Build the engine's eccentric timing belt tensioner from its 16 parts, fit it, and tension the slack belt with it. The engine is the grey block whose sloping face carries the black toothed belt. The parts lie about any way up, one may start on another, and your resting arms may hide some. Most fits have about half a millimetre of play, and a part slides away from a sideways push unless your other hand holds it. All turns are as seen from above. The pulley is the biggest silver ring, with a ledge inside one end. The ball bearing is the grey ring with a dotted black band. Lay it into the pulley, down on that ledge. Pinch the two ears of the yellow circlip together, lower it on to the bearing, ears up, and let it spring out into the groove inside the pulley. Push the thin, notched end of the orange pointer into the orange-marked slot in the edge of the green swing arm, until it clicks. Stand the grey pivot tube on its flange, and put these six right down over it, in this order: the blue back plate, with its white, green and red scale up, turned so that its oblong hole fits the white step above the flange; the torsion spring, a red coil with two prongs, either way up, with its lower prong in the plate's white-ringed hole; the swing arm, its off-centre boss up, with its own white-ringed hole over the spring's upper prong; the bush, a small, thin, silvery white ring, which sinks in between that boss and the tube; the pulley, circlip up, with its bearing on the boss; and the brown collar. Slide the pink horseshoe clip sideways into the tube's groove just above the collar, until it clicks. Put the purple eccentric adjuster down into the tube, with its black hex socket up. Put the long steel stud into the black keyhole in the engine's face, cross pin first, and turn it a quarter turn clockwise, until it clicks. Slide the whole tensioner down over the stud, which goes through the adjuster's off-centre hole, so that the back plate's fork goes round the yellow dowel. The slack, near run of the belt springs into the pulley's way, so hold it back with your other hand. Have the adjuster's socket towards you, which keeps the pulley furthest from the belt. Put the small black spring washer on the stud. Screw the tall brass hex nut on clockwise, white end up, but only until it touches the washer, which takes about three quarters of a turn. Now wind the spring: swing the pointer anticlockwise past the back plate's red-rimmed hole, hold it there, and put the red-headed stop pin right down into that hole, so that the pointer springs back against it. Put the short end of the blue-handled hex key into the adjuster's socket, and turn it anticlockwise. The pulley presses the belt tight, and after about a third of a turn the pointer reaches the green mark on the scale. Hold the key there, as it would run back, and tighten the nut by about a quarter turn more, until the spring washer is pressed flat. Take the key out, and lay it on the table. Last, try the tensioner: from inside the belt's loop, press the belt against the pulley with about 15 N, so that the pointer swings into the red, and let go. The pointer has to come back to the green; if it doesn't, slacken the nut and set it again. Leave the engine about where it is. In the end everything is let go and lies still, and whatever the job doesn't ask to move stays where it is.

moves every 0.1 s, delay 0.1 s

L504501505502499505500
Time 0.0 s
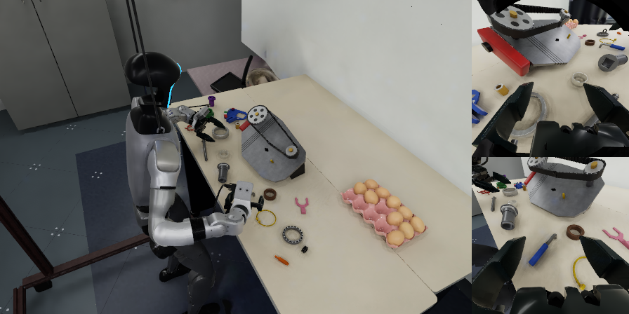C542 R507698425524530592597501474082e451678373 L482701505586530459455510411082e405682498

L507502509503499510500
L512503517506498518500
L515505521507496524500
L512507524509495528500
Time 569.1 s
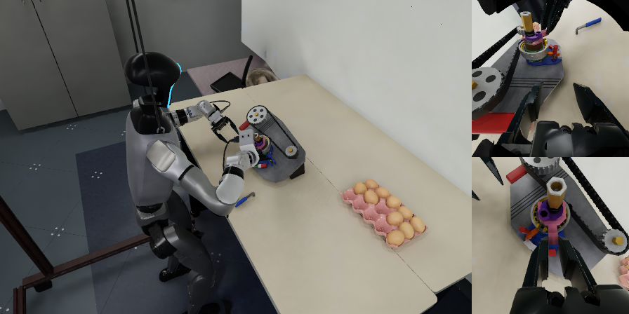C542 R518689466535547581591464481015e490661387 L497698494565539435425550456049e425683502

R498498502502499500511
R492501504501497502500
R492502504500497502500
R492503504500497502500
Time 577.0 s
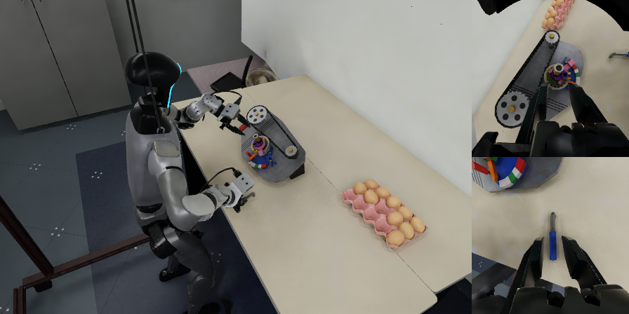C542 R504706427545567558561524425027e469648366 L509676478579557479447547429031e451675500

R492505501501499504500
R493504500501500503500
R493504500501500503500
R493504500501500503500
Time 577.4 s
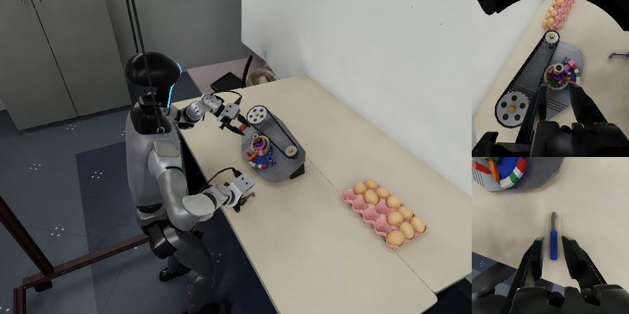C542 R503706427545567559561525425027e469648366 L509676478579557479447547429031e451675500

R493504500500500503500
R493505500500499503500
R493505500501499504500
R492504501501499504500
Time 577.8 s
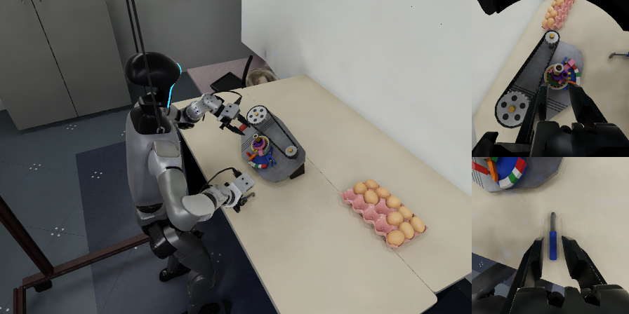C542 R504706427545567559561525425027e469648366 L509676478579557479447547429031e451675500

R493504500501500503500
R493504500500500503500
R493504500500500503500
R492504501501499504500
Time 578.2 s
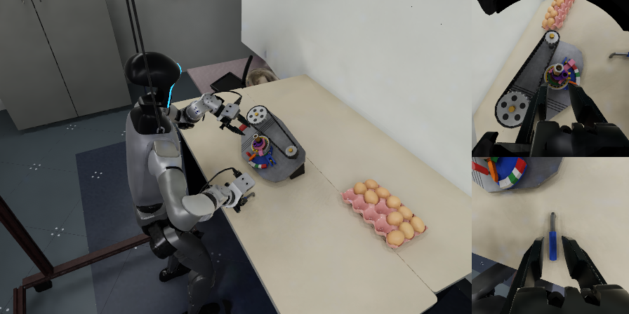C542 R504706427545567559561525425027e469648366 L509676478579557479447547429031e451675500

R492504501501499504500
R492504501501499503500
R493504500500499503500
R493504500501500503500
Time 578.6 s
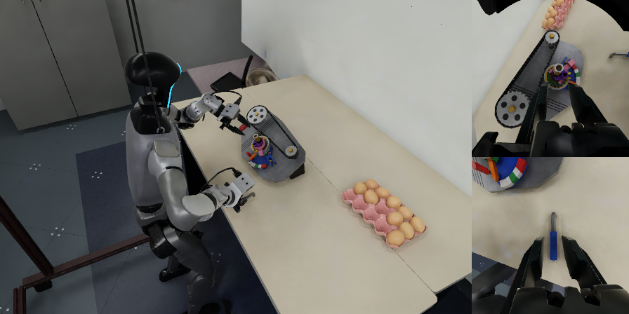C542 R504706427545567559561525425027e469649366 L509676478579557479447547429031e451675500

R492508500501500503500
R491511500501500503500
R491513499500500503500
R491513499500499503500
R491512499500499503500
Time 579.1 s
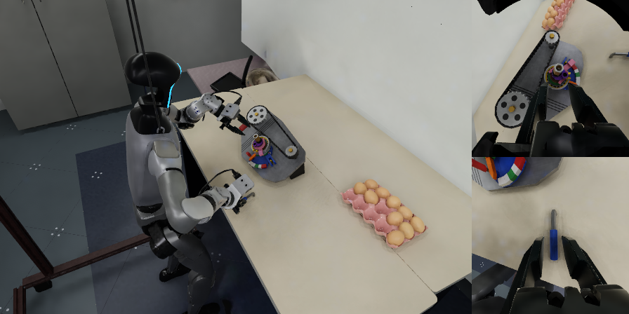C542 R503708427545567559561525425027e468651366 L509676478579557479447547429031e451675500

R492512500500499503500
R492509501500499503500
R492507500500499503500
R492505500500499503500
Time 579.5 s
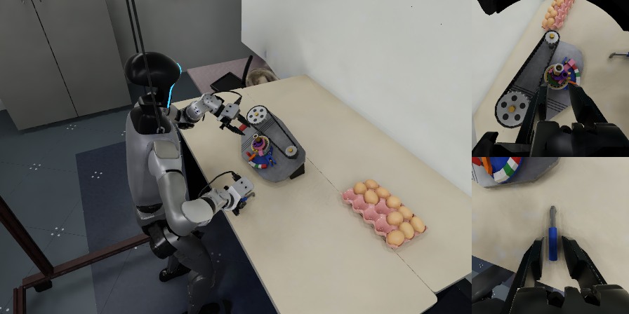C542 R503710427545567559561525425027e468653366 L509676478579557479447547429031e451675500

R492504500500499503500
R492505500500499504500
R492505500500499504500
R492504500501499504500
R492504500501500503500
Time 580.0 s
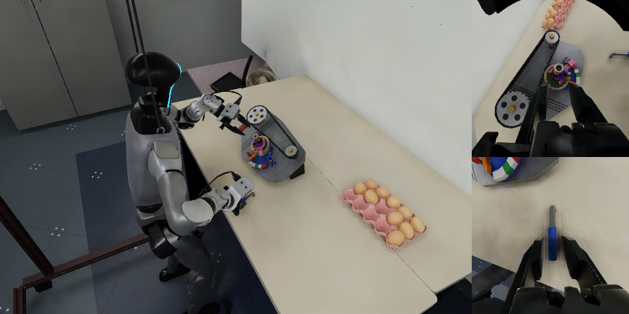C542 R503710427545567559561525425027e468653366 L509676478579557479447547429031e451675500

R492504500501500503500
R492504501501500503500
R491504501501499504500
R491505501500499504500
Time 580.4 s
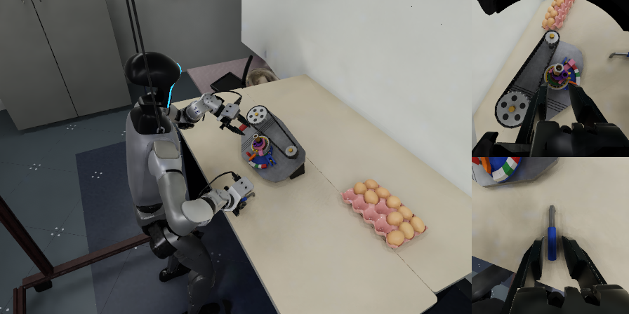C542 R503710427545567559561525425027e468653366 L509676478579557479447547429031e451675500

R491504501500499504500
R492504501501499503500
R491504501501499503500
R491504501501499504500
R491504501501499504473
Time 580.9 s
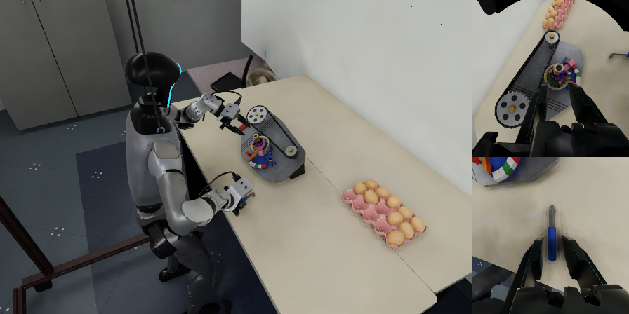C542 R503710427545567559561525425027e468653366 L509676478579557479447547429031e451675500

R491505501501500504473
R492504500501500503486
R492504500501500504488
R491505500500499504488
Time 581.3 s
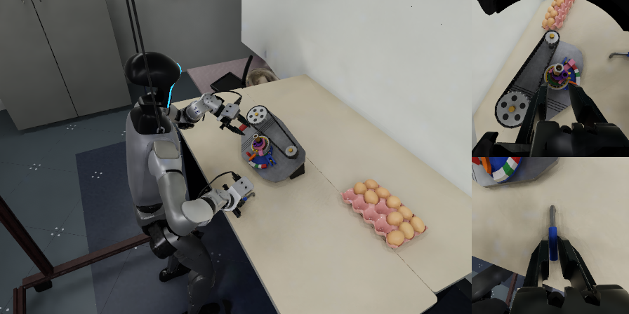C542 R503710427545567559561525425012e468653366 L509676478579557479447547429031e451675500

R491505501500499504488
R492504501500499503490
R492504501501499503490
R491504501501499504490
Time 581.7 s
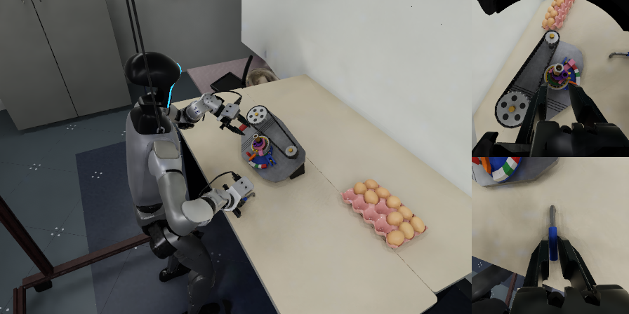C542 R503710427545567559561525425012e468653366 L509676478579557479447547429031e451675500

R491505501501499504490
R491505500501500504490
R492505500500500504490
R492505500501500504490
R491505500501499504490
R491504501501499504490
R491504501500499504490
R492504500500499503490
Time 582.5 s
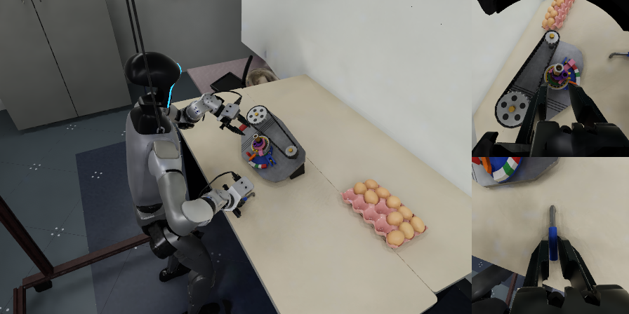C542 R503710427545567559561525425012e468653366 L509676478579557479447547429031e451675500

R492504500500499503490
R492505500501500503490
R491496500501500504490
R491488500501500504490
R491481502501499504490
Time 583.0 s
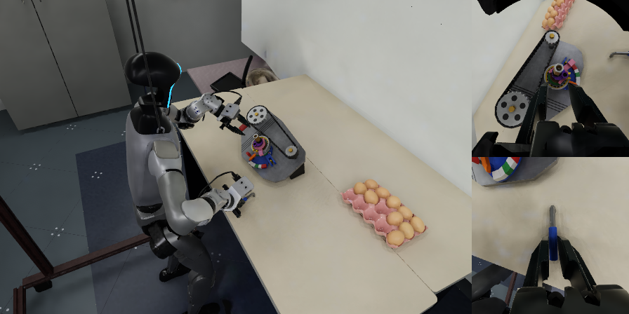C542 R503709426545568558561524425012e468651366 L509676478579557479447547429031e451675500

R493480504502500503490
R493488504503500503490
R494495504503500503490
R494501503503500503490
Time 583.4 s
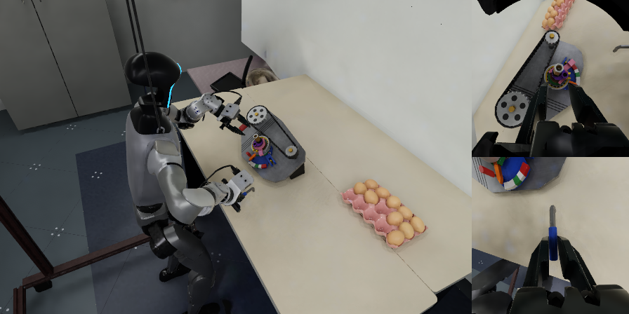C542 R503702426545568558562524425012e470642367 L509676478579557479447547429031e451675500

R494503501501500504490
R493503501501500504490
R493504500501500504490
R493504500501500503490
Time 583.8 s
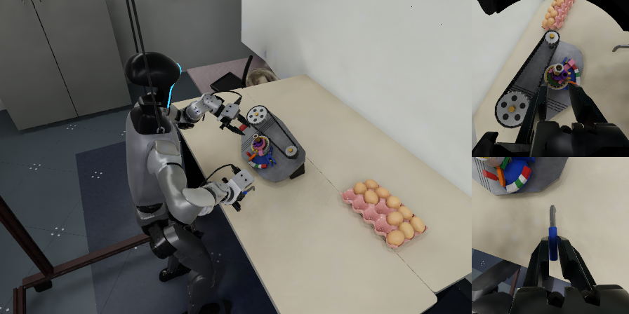C542 R503702427545567559561524425012e470642367 L509676478579557479447547429031e451675500

R494504500501500503490
R494504500501500503490
R493504500501500503490
R493504500501500503490
R493504500501500503490
R493504500501500503490
R493504500500500503490
R494503500
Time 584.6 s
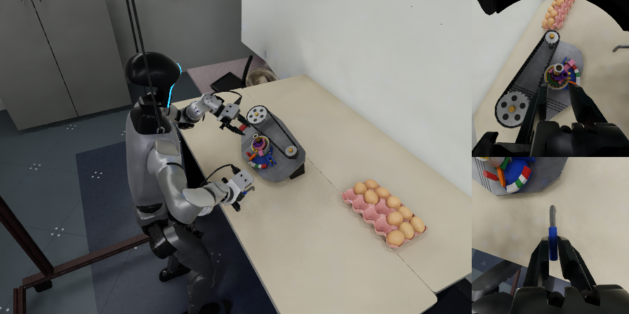C542 R502702427545567559561525425012e470642367 L509676478579557479447547429031e451675500

R495503500
R496503500
R496503500
R496503499
